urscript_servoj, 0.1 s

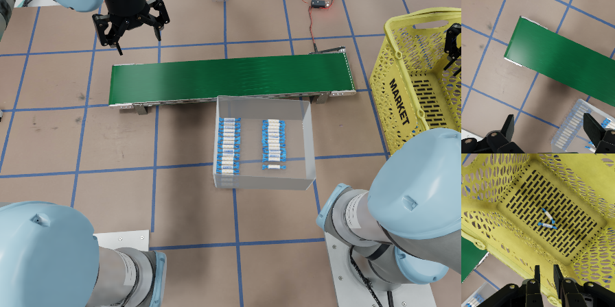R joints 51 -102 105 -94 -90 10, 397 -524 305, 1 0 -100, -75 -66 -1, 21. L joints -96 -90 -89 -91 93 -32, 477 199 342, -1 5 -100, 43 -90 -5, 89. Camera -38 20 897, 39 -2 -92, -6 -100 -1
servoj([0.8874, -1.7785, 1.8241, -1.6352, -1.5762, 0.1734]) # right
rq_move(194) # right
servoj([-1.6748, -1.5667, -1.5481, -1.5920, 1.6228, -0.5583]) # left
rq_move(0) # left

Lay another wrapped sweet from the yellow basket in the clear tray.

servoj([0.8789, -1.7200, 1.8853, -1.7492, -1.5791, 0.2067]) # right
